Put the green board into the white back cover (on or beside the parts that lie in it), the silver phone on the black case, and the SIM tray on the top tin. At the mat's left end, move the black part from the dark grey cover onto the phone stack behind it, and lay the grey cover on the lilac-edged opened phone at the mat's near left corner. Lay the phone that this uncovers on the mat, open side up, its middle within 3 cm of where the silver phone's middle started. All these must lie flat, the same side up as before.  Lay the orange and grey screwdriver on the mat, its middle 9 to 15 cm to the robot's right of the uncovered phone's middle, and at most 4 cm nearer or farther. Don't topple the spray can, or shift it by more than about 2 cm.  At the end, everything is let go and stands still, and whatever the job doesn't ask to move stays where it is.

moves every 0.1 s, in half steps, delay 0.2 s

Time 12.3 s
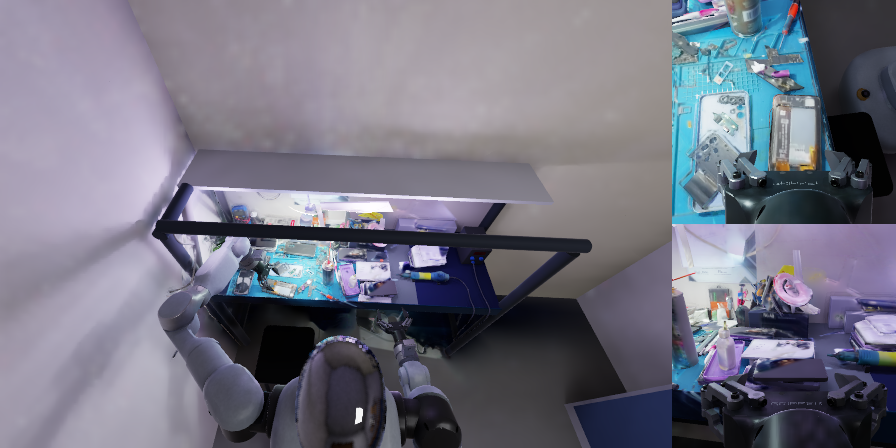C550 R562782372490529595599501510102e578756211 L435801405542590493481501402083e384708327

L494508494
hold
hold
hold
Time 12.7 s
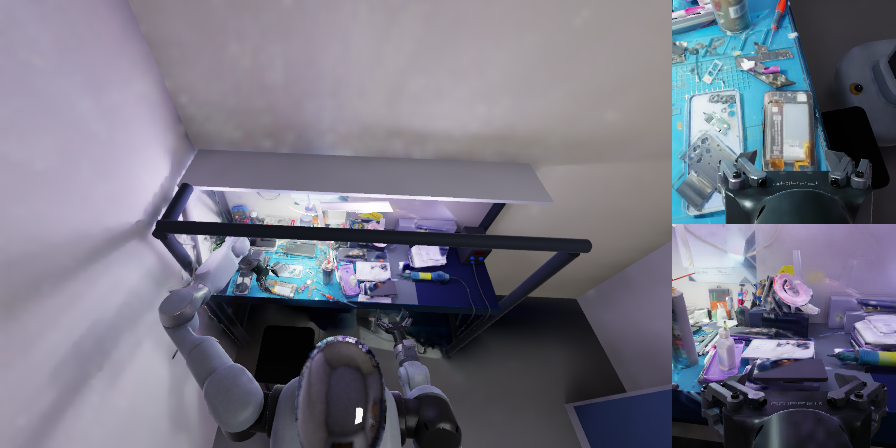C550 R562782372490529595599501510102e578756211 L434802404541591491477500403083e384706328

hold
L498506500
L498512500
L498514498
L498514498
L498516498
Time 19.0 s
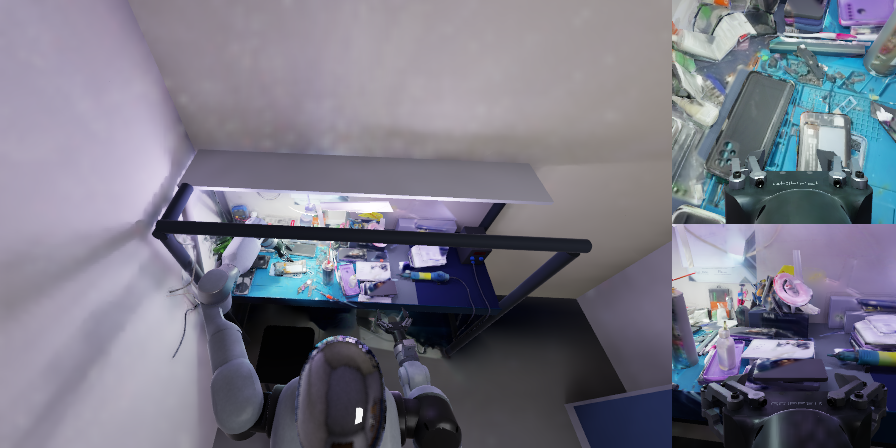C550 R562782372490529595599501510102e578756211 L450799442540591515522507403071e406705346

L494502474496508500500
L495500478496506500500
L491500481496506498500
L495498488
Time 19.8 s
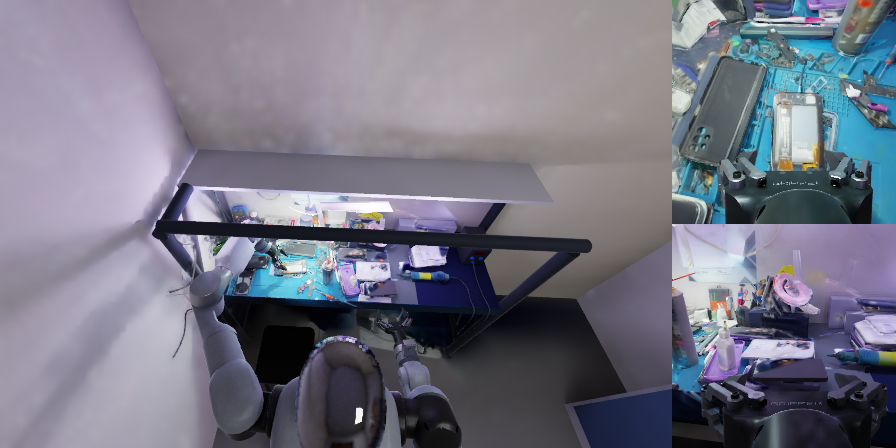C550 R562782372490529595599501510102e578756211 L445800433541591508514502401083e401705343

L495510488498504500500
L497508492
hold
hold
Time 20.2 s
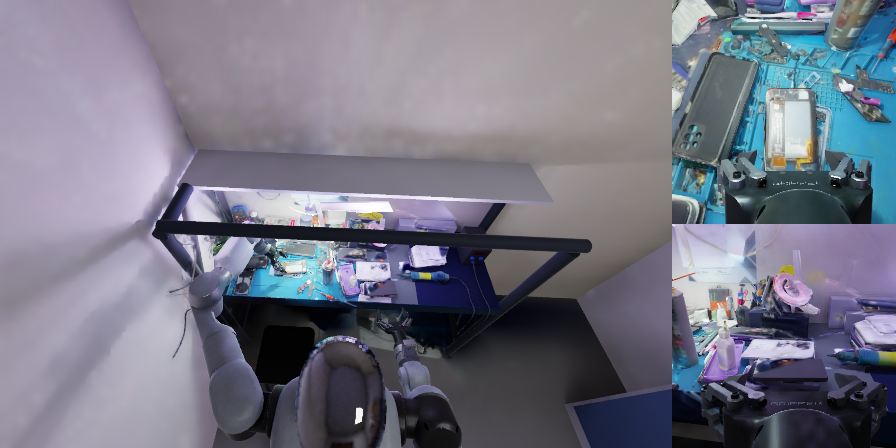C550 R562782372490529595599501510102e578756211 L444801431541591506512501401083e400705342

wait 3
L500506500
L500512500502498502500
L502514498
L504514496
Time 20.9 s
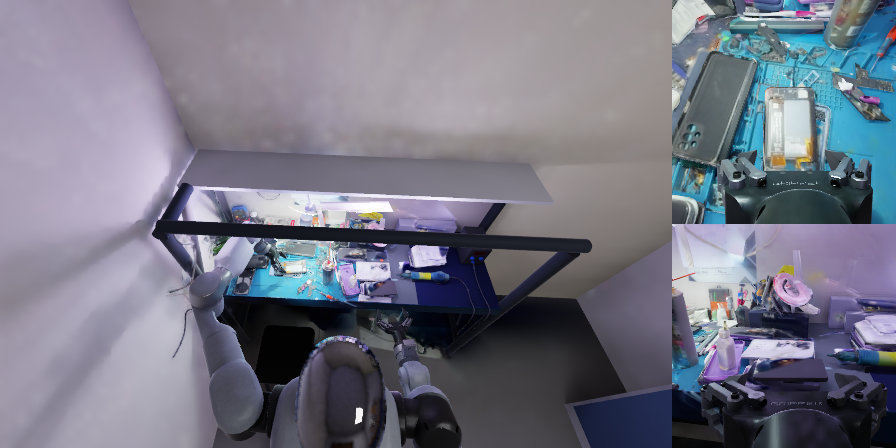C550 R562782372490529595599501510102e578756211 L444802431540591506512501401083e401705343

L502514500
L502514500
L500514502
L500514502
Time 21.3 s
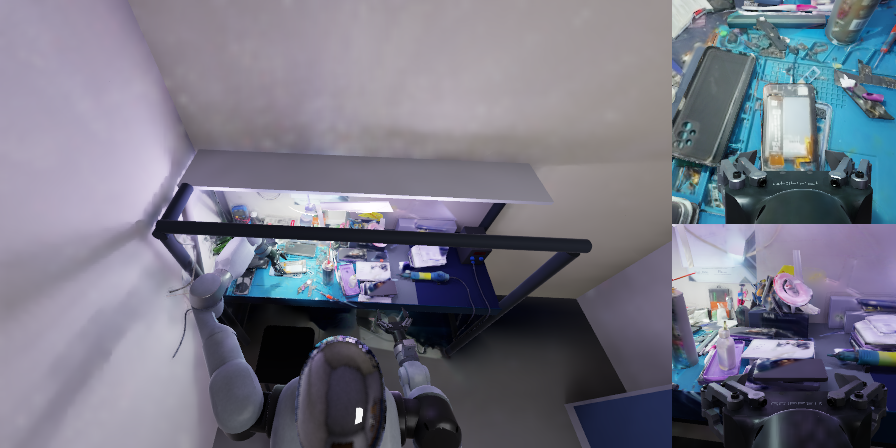C550 R562782372490529595599501510102e578756211 L444805430540592506512501401083e401706342

L500512502
L500510502
L500510502
L502506500
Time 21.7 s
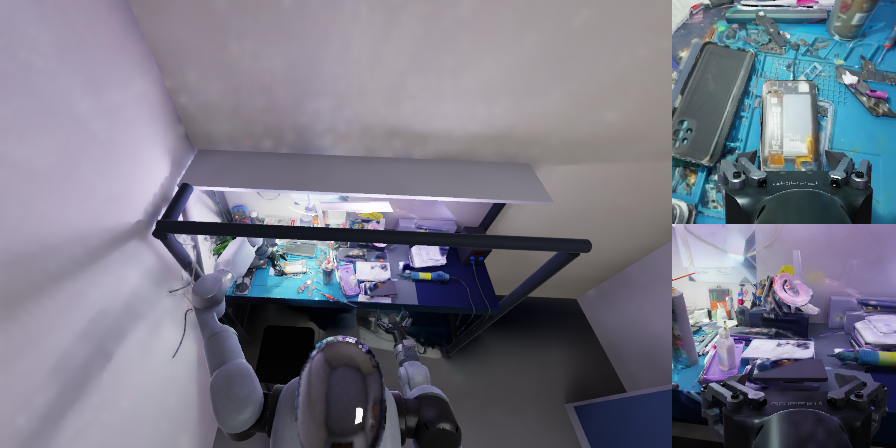C550 R562782372490529595599501510102e578756211 L444807430540592506512501401083e401708342

hold
hold
hold
hold
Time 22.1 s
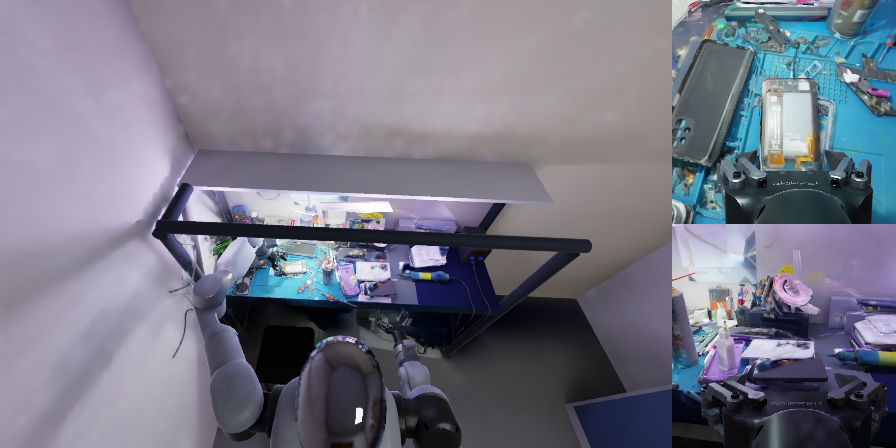C550 R562782372490529595599501510102e578756211 L444808430540592506512501401083e402708343

L500500502500500500472
L500500500500500500472
L500500500500500500480
L500500500500500500484
L500500500500500500484
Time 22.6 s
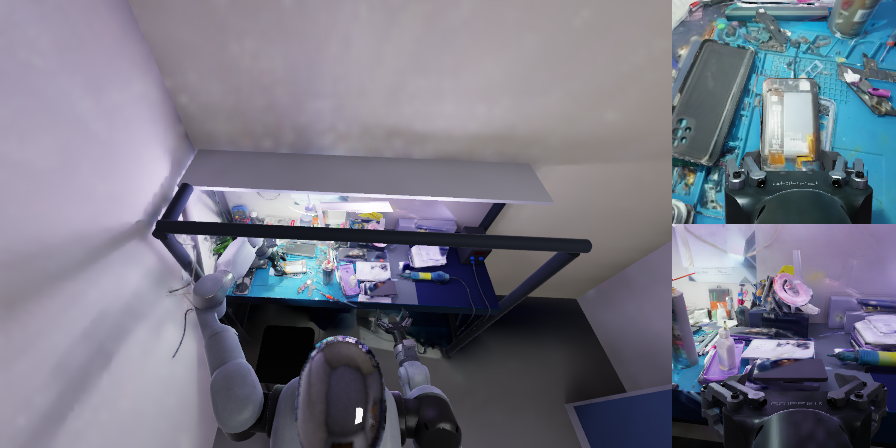C550 R562782372490529595599501510102e578756211 L444808430540592506513501401072e402708343

L500500500500500500484
L500494500
L500488500
L500474502
L502464502
L502474502
L502490500
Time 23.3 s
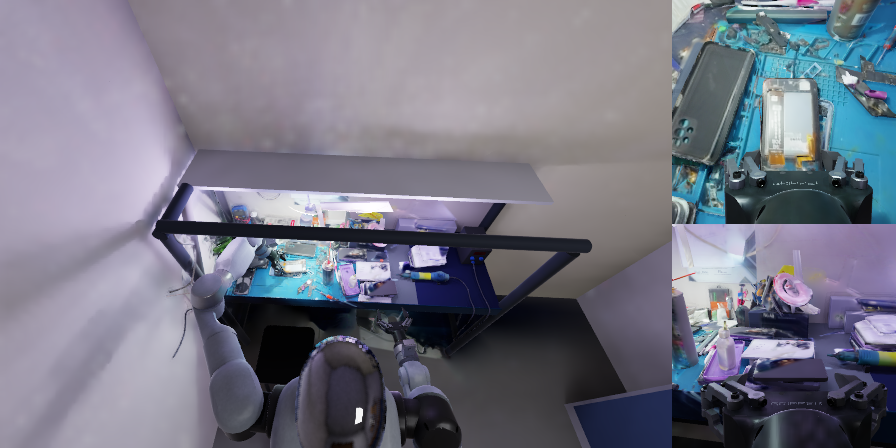C550 R562782372490529595599501510102e578756211 L444805430539592506513501401072e401707342

hold
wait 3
L505494520502494500490
L513490539506488500490
L520486561508482499490
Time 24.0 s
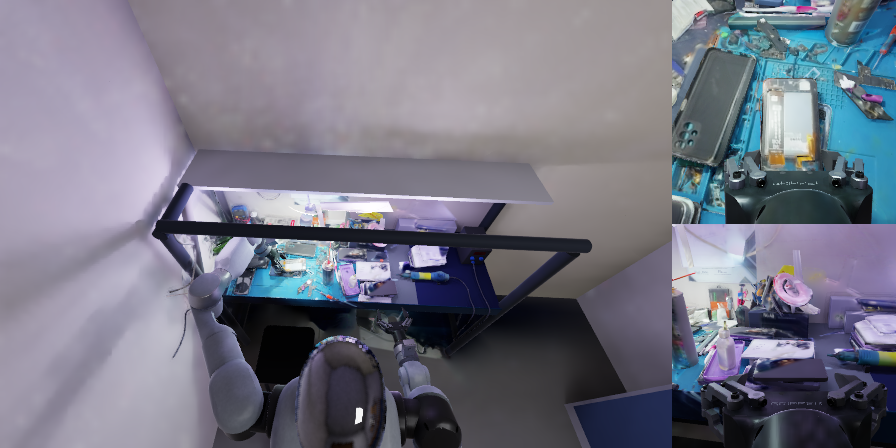C550 R562782372490529595599501510102e578756211 L444803430540592506513501401072e400706342

L522486567508480499490
L525486571508480499490
L520490565506482500490
L511494543504488500490
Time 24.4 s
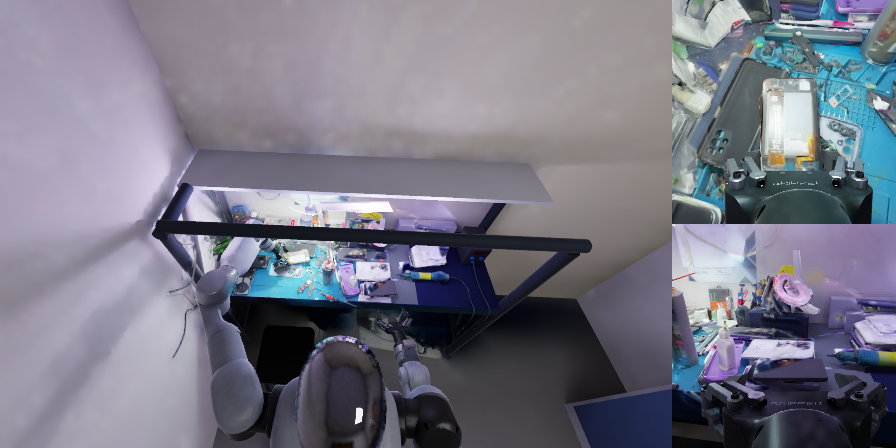C550 R562782372490529595599501510102e578756211 L448801442538591515525506403072e406706345

L506498536504490500490
L506500538504490500490
L514500529502494500490
L510502523502494500490
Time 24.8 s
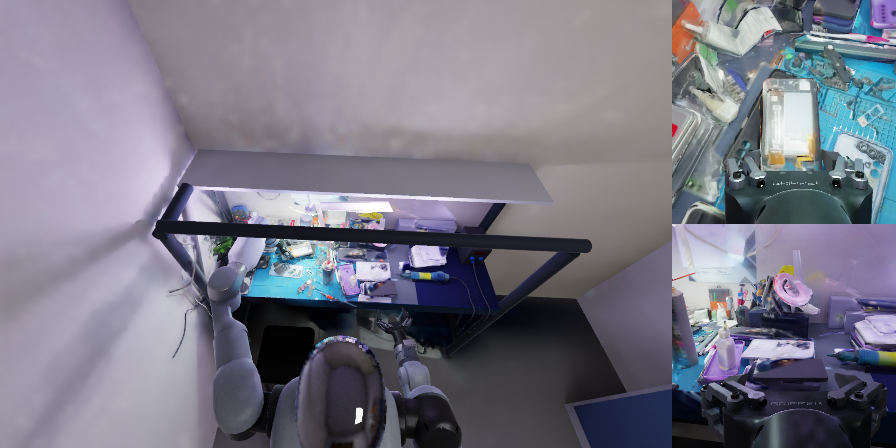C550 R562782372490529595599501510102e578756211 L451800451536591521533509406072e414707349

L501504522502494500490
L501504516
L503508510
L501510508
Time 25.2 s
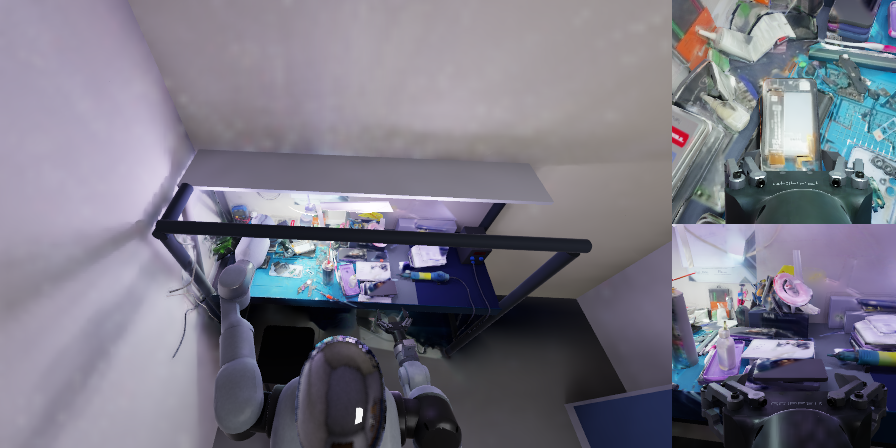C550 R562782372490529595599501510102e578756211 L454800455536590523536510407072e420708351

L500512506500496500490
L498512504e506510500
L498514502
L502514500
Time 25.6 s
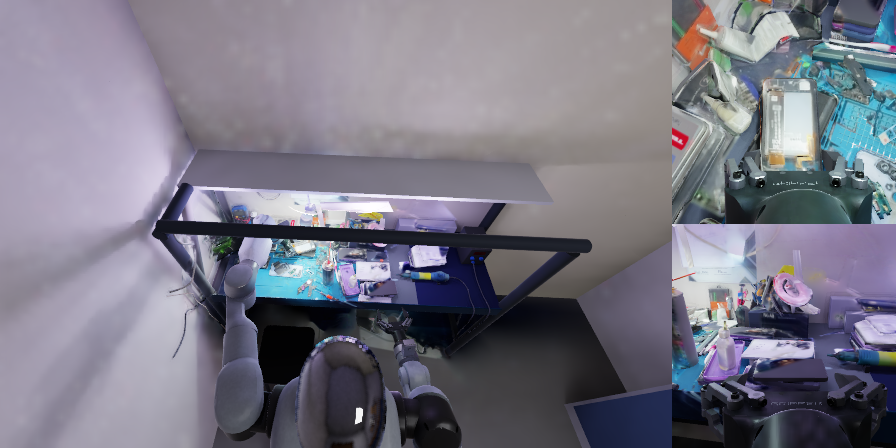C550 R562782372490529595599501510102e578756211 L454802457535591524537510408072e424709352

L502508500
hold
hold
hold
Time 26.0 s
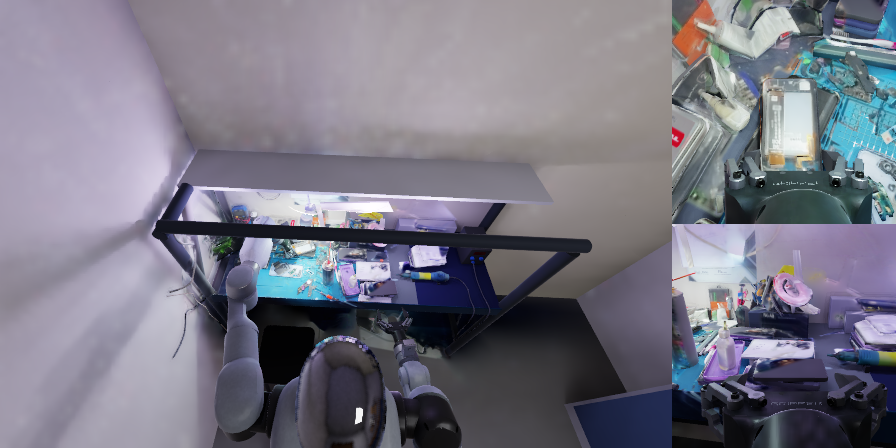C550 R562782372490529595599501510102e578756211 L454804457535590524537510408072e425711352

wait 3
L500500500500500500515
L500500500500500500515
L500480500500500500512
L500462500
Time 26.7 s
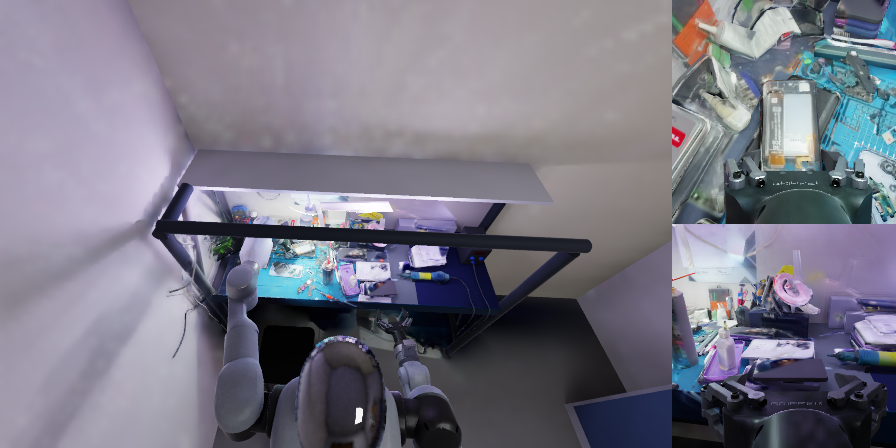C550 R562782372490529595599501510102e578756211 L454804457535590524537510408078e424710352

L511460479502490496500
L525474454499482492500
L543490429497482490500
L561496428499484490500
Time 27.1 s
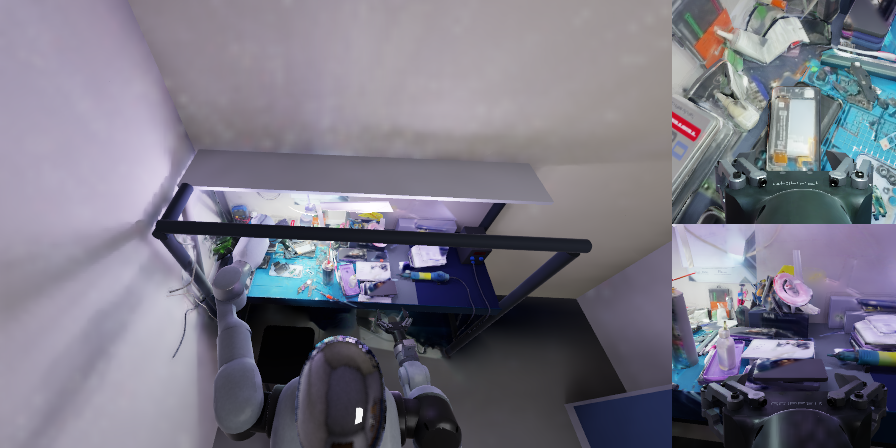C550 R562782372490529595599501510102e578756211 L452798456534590528545510411086e414708349

L557502426497482490500
L552504430497478492500
L552504434496474496500
L542508437494478500500e484414507
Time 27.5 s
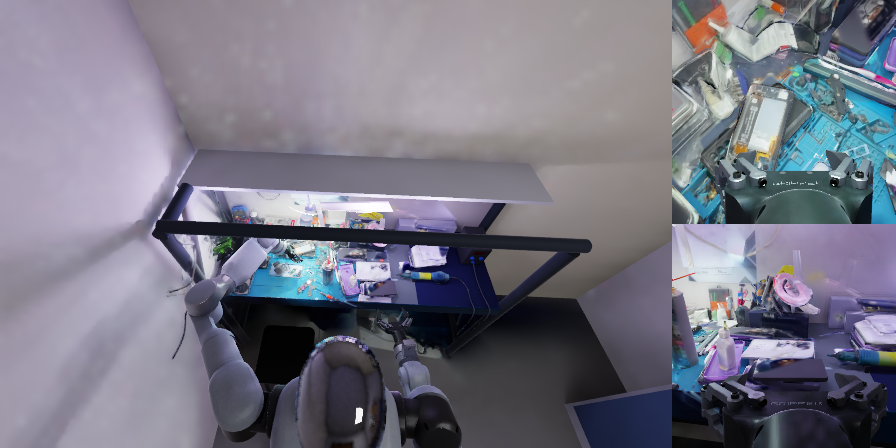C550 R562782372490529595599501510102e578756211 L460797444535588533561506421086e397710339

L523508456494488502500
L514514463494490504500
L516510471496484502500
L520506473498490500500
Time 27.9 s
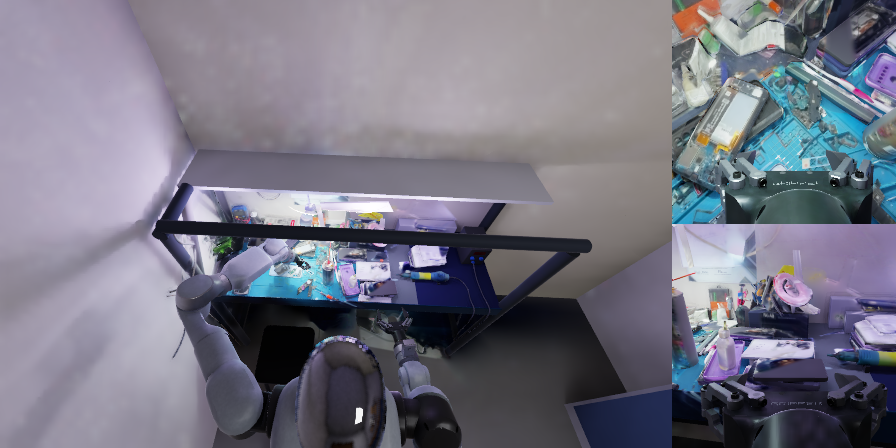C550 R562782372490529595599501510102e578756211 L467798435531588536573502431086e394699338

L517508477496494500500
L511508479496492500500e507476508
L507506486e509470509
L507506488498498500500
